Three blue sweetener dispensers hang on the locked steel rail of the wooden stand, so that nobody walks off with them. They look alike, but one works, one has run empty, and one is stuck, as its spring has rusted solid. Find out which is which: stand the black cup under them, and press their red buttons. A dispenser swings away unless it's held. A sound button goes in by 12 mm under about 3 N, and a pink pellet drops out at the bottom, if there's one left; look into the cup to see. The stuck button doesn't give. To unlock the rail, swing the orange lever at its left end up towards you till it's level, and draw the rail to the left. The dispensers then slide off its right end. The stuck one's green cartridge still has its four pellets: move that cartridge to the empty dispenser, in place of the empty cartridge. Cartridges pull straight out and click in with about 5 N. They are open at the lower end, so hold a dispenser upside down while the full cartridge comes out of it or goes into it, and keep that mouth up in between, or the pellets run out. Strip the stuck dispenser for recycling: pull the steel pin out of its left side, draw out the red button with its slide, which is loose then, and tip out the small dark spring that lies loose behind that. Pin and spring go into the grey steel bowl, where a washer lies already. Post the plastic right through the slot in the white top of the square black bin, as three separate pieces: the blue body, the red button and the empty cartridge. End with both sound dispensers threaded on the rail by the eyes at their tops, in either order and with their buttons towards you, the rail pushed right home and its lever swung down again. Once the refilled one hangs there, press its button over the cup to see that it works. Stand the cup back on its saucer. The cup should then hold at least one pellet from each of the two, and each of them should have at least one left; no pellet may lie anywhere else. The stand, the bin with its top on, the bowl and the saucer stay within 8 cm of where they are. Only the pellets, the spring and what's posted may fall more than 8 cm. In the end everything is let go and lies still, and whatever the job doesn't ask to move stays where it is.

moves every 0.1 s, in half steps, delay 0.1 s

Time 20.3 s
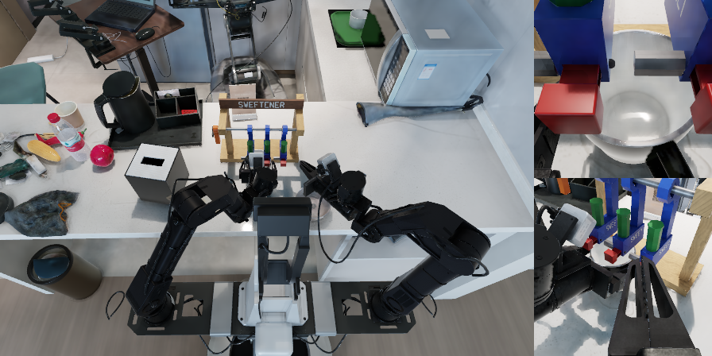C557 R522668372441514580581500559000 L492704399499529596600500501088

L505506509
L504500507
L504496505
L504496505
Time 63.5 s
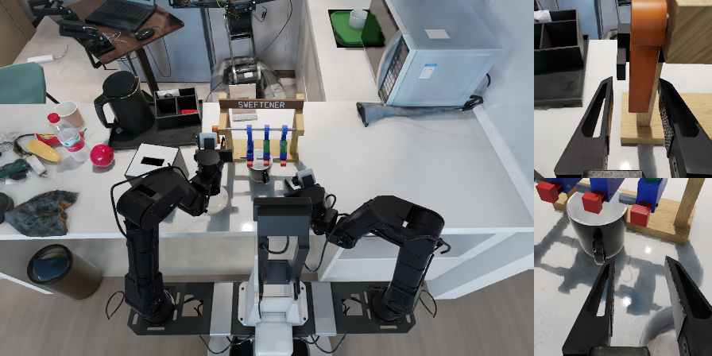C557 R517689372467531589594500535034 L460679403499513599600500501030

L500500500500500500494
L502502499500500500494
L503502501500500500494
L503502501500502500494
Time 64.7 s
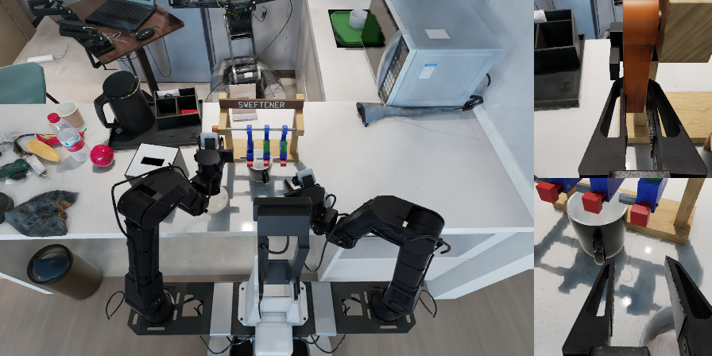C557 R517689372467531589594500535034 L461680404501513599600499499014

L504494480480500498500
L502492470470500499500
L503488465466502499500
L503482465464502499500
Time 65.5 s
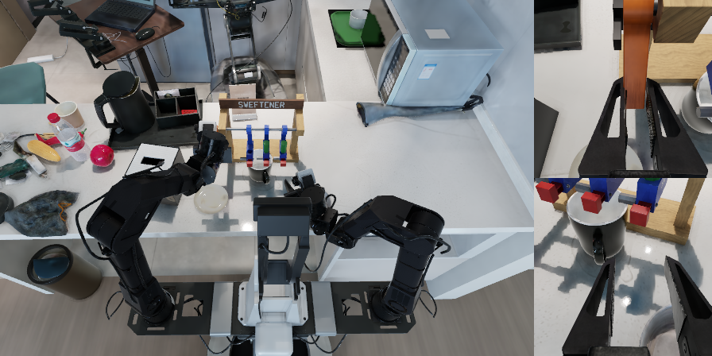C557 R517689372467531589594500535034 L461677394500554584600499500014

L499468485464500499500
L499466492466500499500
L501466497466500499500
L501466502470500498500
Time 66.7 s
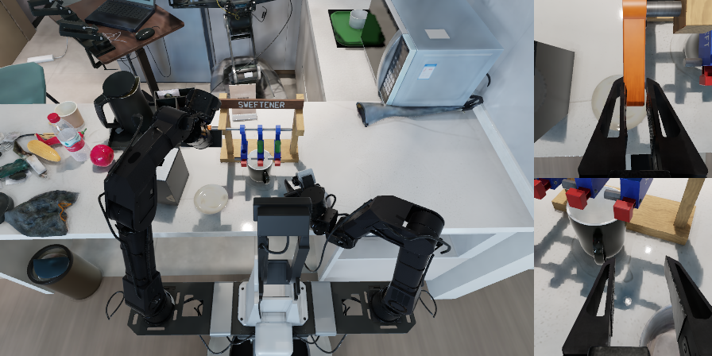C557 R517689372467531589594500535034 L456668389501584554600499499014

L475492508
L475492508
L477492508
L480492509
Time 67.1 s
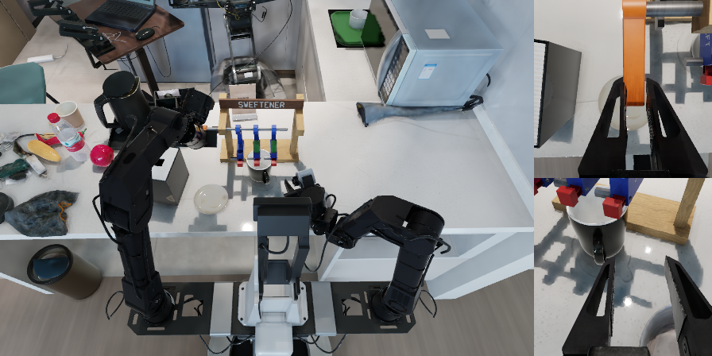C557 R517689372467531589594500535034 L452668389501584554600499499014

L484492510
L490494508
L492494509
L492492509
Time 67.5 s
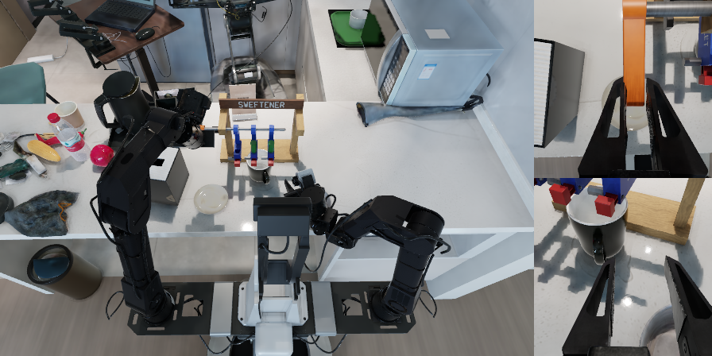C557 R517689372467531589594500535034 L451668389501584554600499499014

L492494509
L492494509
L494494508
L496494508
L496494508
L496494508504498499518
L496494508504498499518
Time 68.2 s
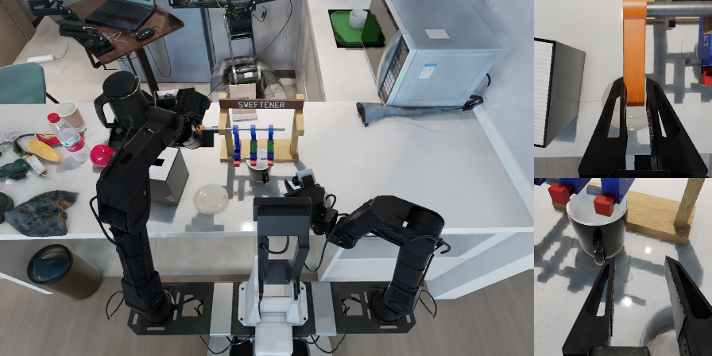C557 R517689372467531589594500535034 L450668390501583555600499500017

L499500496497502499511
L504502494
L503500497
L503502497
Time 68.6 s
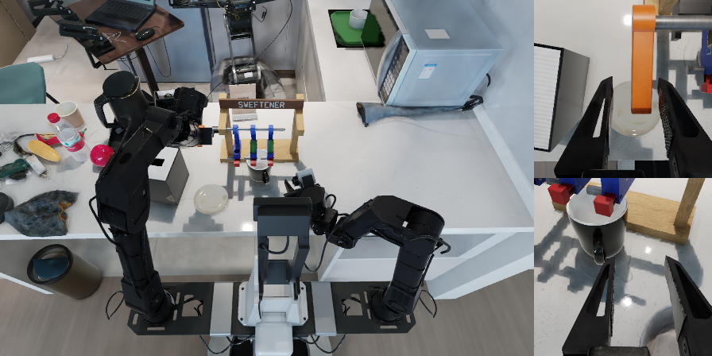C557 R517689372467531589594500535034 L449667391500583556600499501031

R481496513497512499500 L504478482
R463494527497524499500 L505452465
R460490520500514500500 L506456475
R460494520497516499500 L516466472509510497500
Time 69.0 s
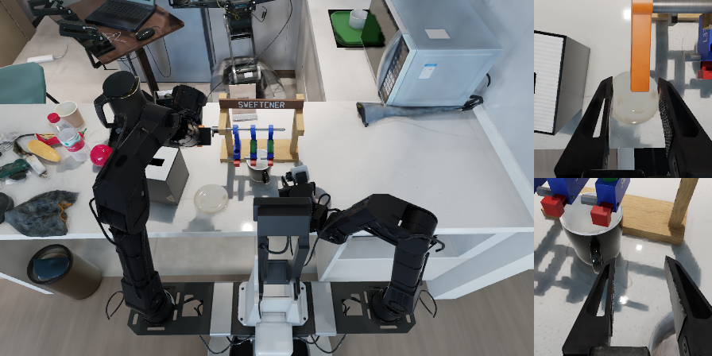C557 R514688375476532592597500526034 L450663387501584555600499500031

R459490529497526499500 L520476459511518496500
R443486538500526500500 L526490451515528493493
R444490540498526501500 L526500453516532492493
R460500551497520499500 L526512451516532492500
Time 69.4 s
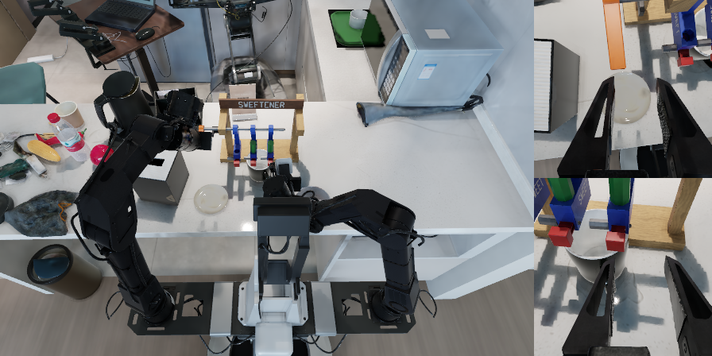C557 R506687380492534594600500508034 L454659381511578561599497486027

R474508561499512498500 L528514453516532492500
R491510543500506500500 L526516453516532492500
R503506522 L527516455516532490500
R502502506 L525516456516530490500
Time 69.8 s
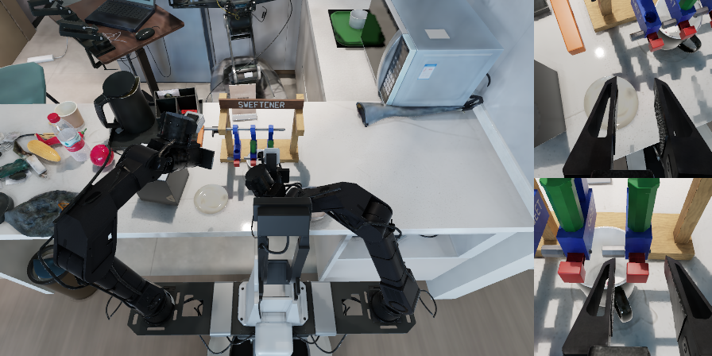C557 R502688388499534594600499501034 L459662374530569566593494464025

L526516458518530492500
L528516457518532492500
L527518455516532492500
L516512472509518497500
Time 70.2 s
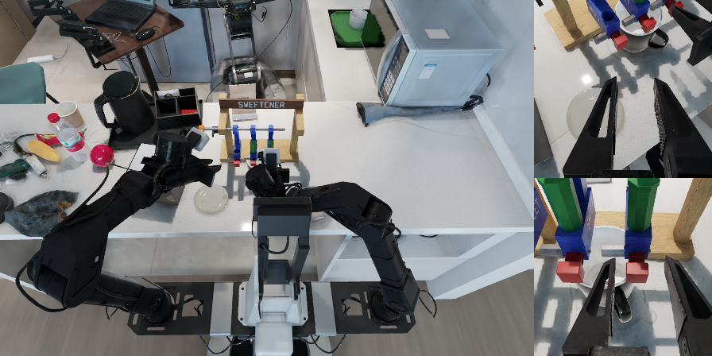C557 R502688388499535594600499501034 L465664367548559565582495444025

L513512475508516497500
L519510475509520495500
L516514473509520495500
L509510482506512498500
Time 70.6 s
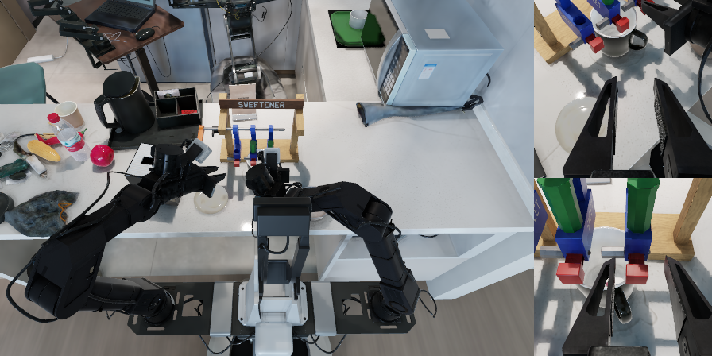C557 R502688388499535594600499501034 L468666362558553562574497433025

L508508485504508499500
L510506486506510498500
L511508484506512498500
L509510484503512497500
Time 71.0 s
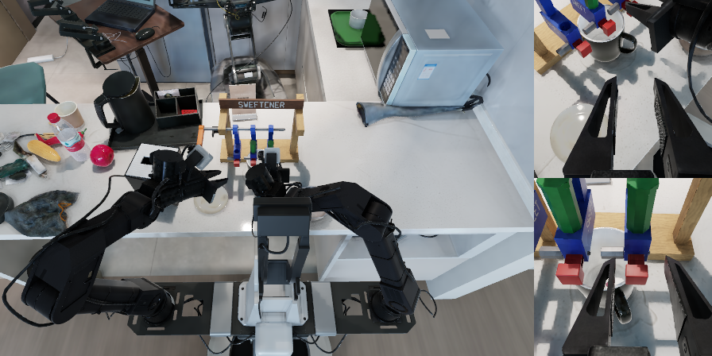C557 R502688389499534594600499501034 L470667360563549560570499428025

L511508484503512497500
L508508485506510498500
L505506490504506499500
L502506493
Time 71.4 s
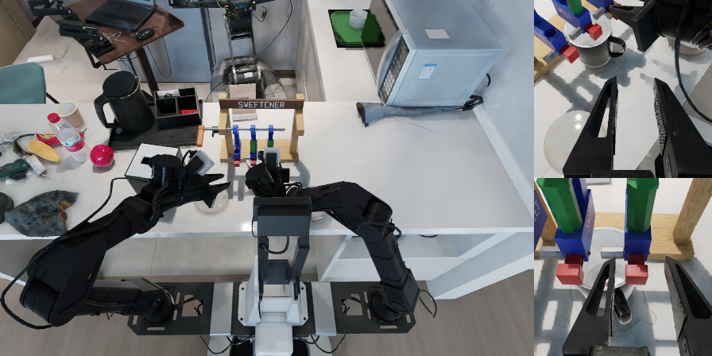C557 R502688389499534594600499501034 L472668357568546557564500424025

L503504495
L503502495
L503502497
L501502497
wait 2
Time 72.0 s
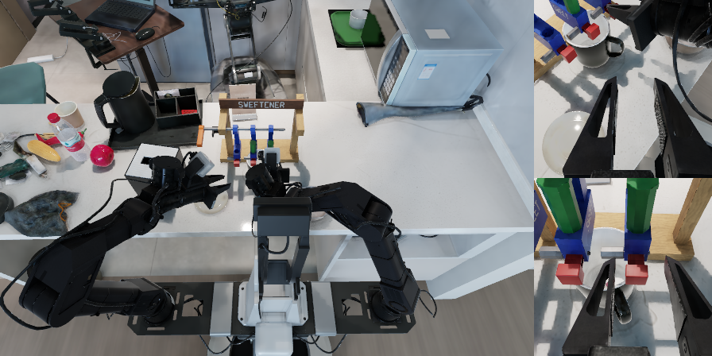C557 R502688389499534594600499501034 L472669357568546557564500423025

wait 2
R497502516
R497504528
R498508532500502500500
R500508519
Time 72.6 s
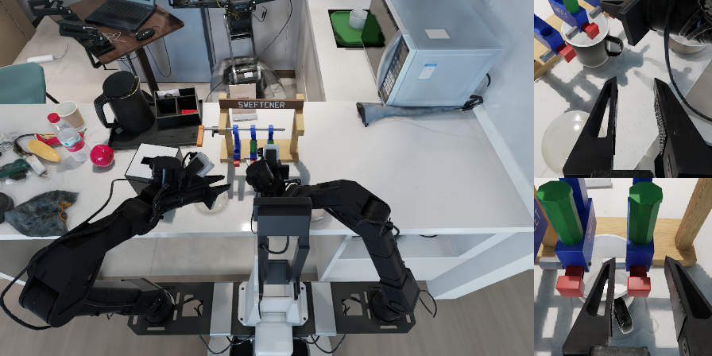C557 R501688392499534594600500501034 L472669357568546557564500423025

R499506515
R498506513
R499508517
R501510515
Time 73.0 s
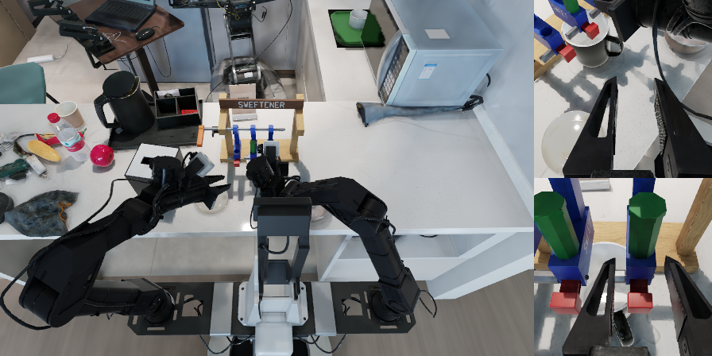C557 R501689395500534594600500501034 L472669357568546557564500423025

R501508515
R499508515
R499506511
R499506504500502500466
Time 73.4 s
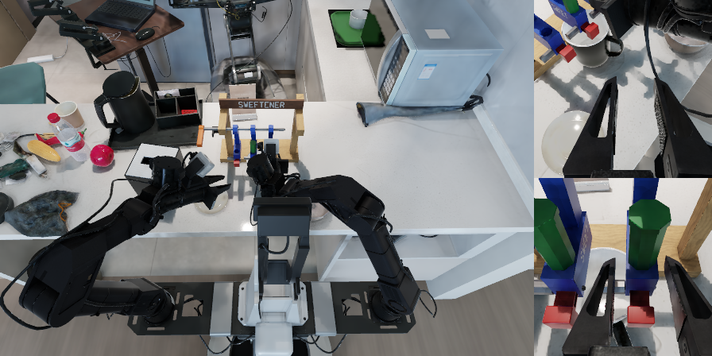C557 R501690398500534594600500501034 L472669357568546557564500423025

R498504501500500500466
R497504499500500500481
R499504498500500500480
R499504498500500500480
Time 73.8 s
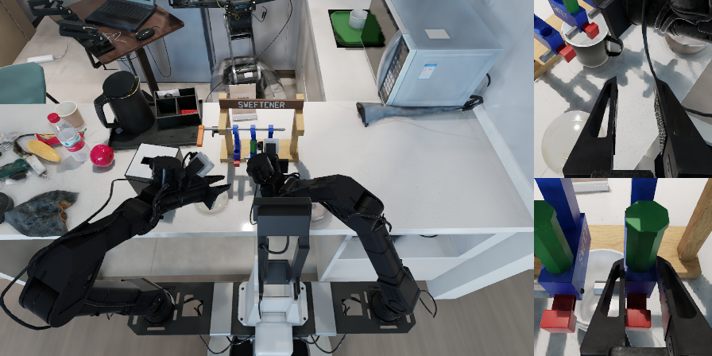C557 R501690398500534594600500500021 L472669357568546557564500423025

R499502498
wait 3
R525496500500498500490
R551492500500494500490
R571494499
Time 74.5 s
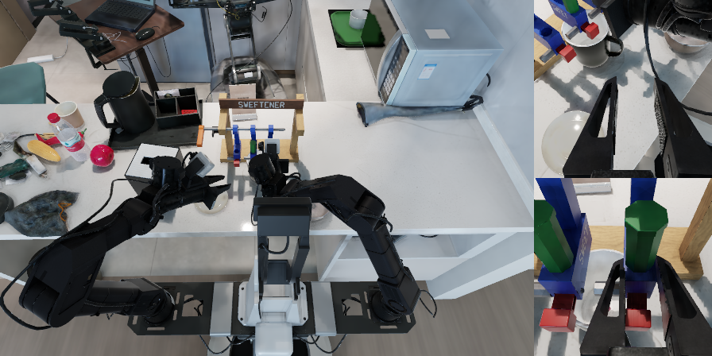C557 R503690398497534594600500503021 L472669357568546557564500423025

R578496501
R556496496
R537496492
R515494463
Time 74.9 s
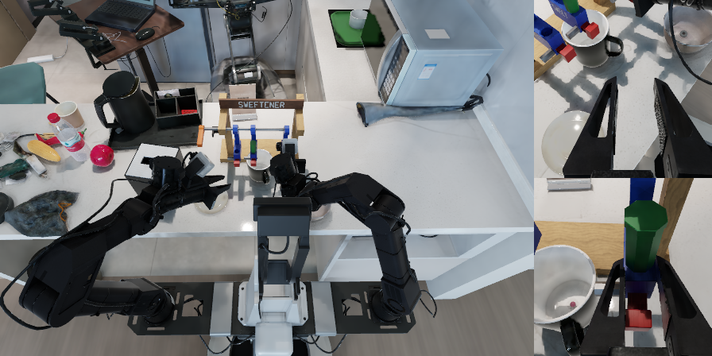C557 R514691398497535594600499503021 L472669357568546557564500423025

R505486439
R497480446
R501474445503486503490 L528500497
R516470440503478503490 L557500494
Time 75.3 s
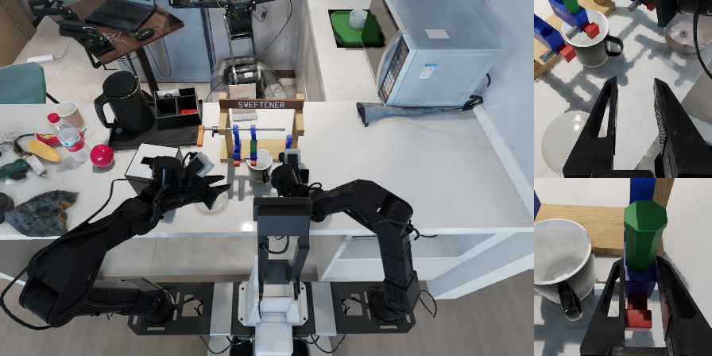C557 R516691388496536593600498505021 L473669357568546557564500423025

R520466441503480503490 L566500488
R518466454503478501490 L572502488
R519466468503476501490 L577498489
R526462477503478503490 L584498487
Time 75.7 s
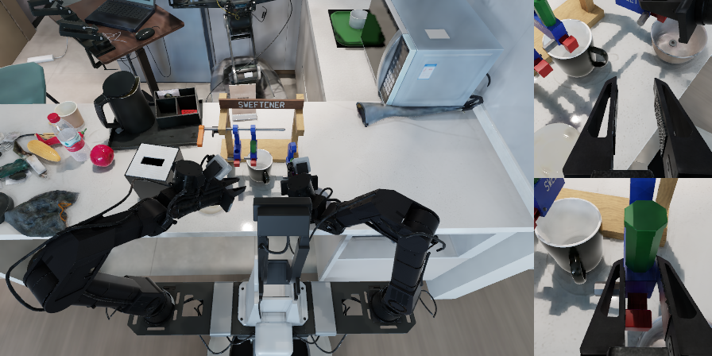C557 R518687378481536591598498521021 L484669355568546557565500424025

R523472488503490503490 L558500491
R521472489503488503490 L558500491
R520470483501480502490 L567500492
R527462480503478503490 L582498487
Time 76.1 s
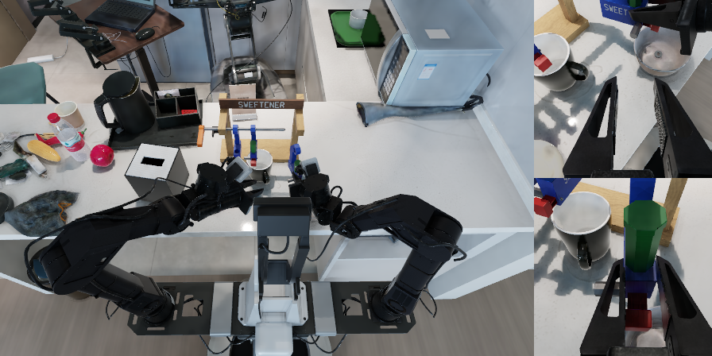C557 R521684374469537588594497534021 L495668353568546557564500423025

R520468489503488503490 L556502492
R520472489503488503490 L557506494
R520472483503480501490 L566506497
R526464483503480503490 L578506495498502501500
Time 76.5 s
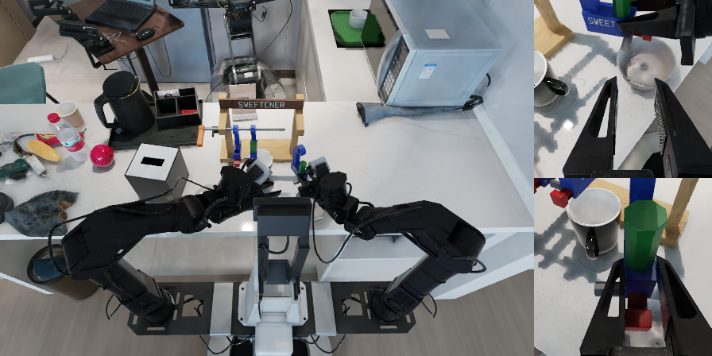C557 R524680371457537582588498547021 L507668352569546557564500423025

R520470491503488503490 L556510496
R516474492503490501490 L540514508
R513478489502488499490 L533516516
R515474493505492503490 L532516519
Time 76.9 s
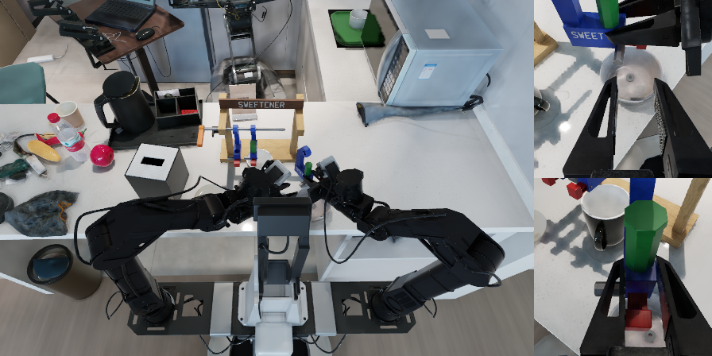C557 R527677368448538576582497557021 L516670352569546556563499422025

R513472496506494504490 L527516518
R511478494503494503490 L522512516
R509482497503494501490 L517508513
R508482497 L515506514
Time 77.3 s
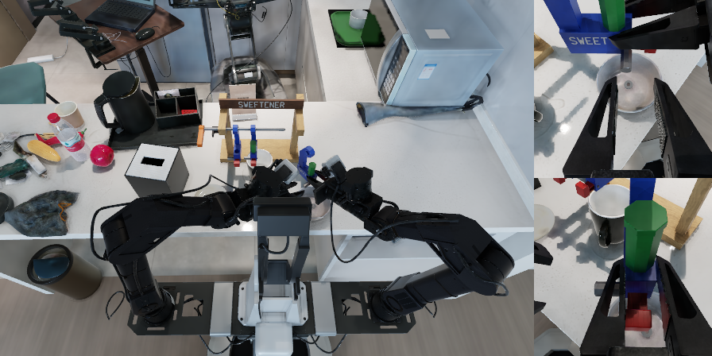C557 R529675366444538573579498562021 L521672354569547556563500422025

R506480498503496503490 L515506514
R506476498505496503490 L515506514
R506476500505496503490 L513508513
R504478501506498504490 L508504510
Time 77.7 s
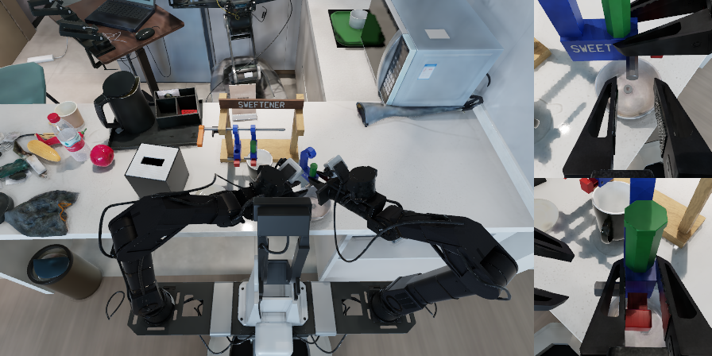C557 R530675366441539571577497564021 L523673356569547556563500423025

R503482501 L504502507
R503484501 L504498505
R502488499 L502498506
R503486501 L501498504
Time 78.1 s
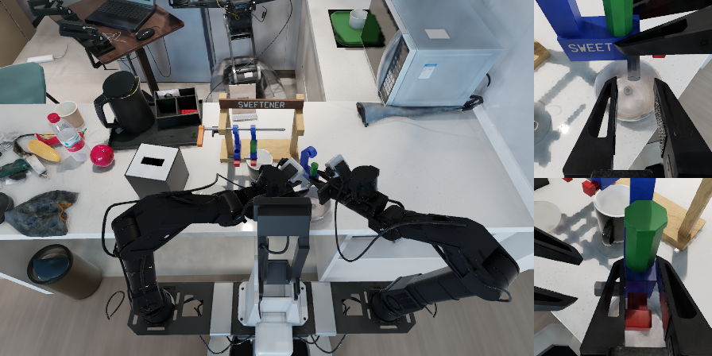C557 R530674366441537571576497565021 L524674356569547556563500423025

R503490501 L501500504
R501494502
R500496500
hold
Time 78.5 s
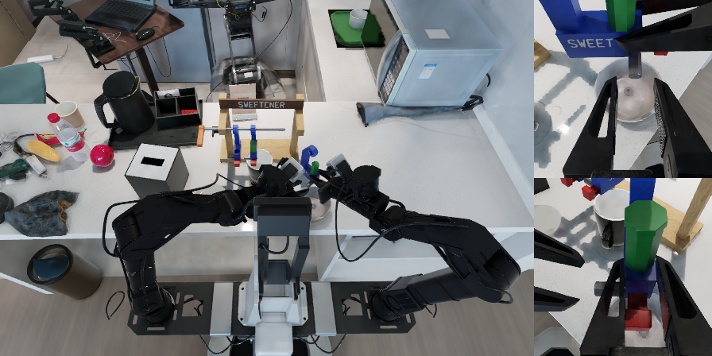C557 R531673366440536572576497565021 L524674356569547556563500423025

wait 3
L510510505501496497500
L522520509502494493500
L527528512
L524530515
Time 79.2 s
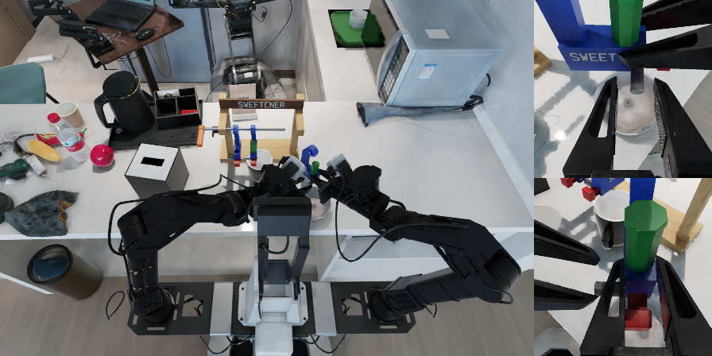C557 R531673366440536572576497565021 L527674359569542559565498424025

L516520509499500503494
L506506504500500500494
L502500499500500500488
L500498500500500500489
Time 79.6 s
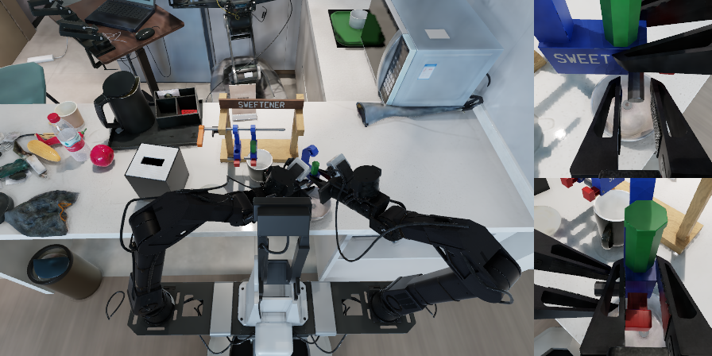C557 R531673366440536572576497565021 L529677360568544558566498425018

L499500498500500500491
L499500498500500500494
L499502498500500500495
L499500498500500500495
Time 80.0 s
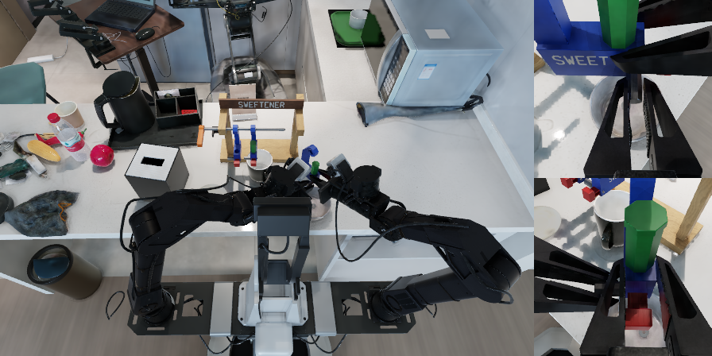C557 R531672366440536572576497565021 L529677360569543558565498424010

L496498493497500503504
L492496488494498506500
L482500483492498509500
L479502482496498506500
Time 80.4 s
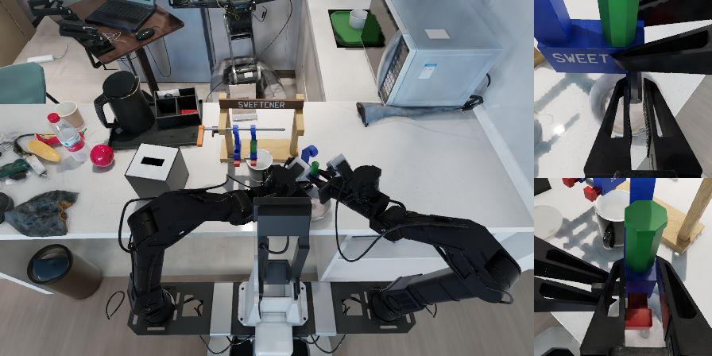C557 R530673365440536572576497565021 L528677359567547557566497425010

L482500485497498503500
L485502486
L485502486
L485502486499498503500
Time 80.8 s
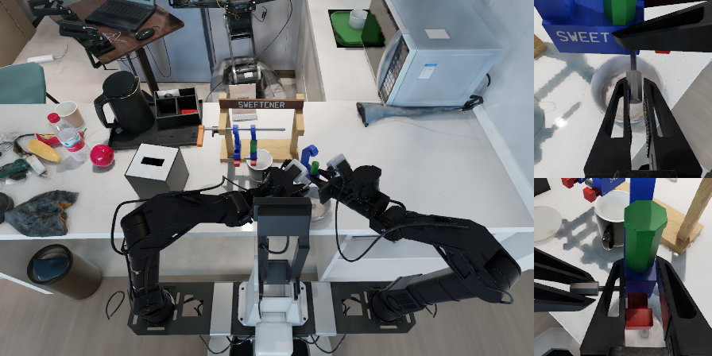C557 R530672366440536572576497565021 L526677357566549557567497425010

L485500488
L489500485500498500500
L489498487
L496500489
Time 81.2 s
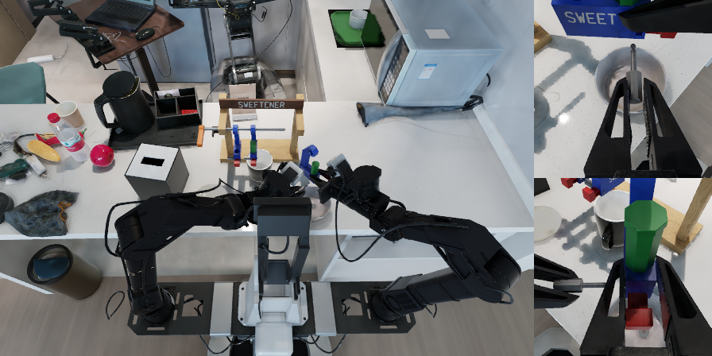C557 R530672366440536572576497565021 L523678355564550559568498427010

L500498494
L501498496
hold
hold
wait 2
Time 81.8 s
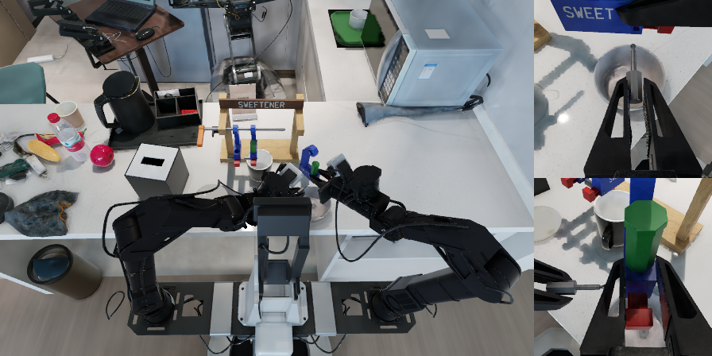C557 R530672366440536572576497565021 L522677354564550558568498427010

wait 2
R517492501495496510490 L504530501491504511500
R534484501492494520490 L509562501482508523500
R537486504495500516490 L510558505485504520500
R535488503495500516490 L513560515485504520500
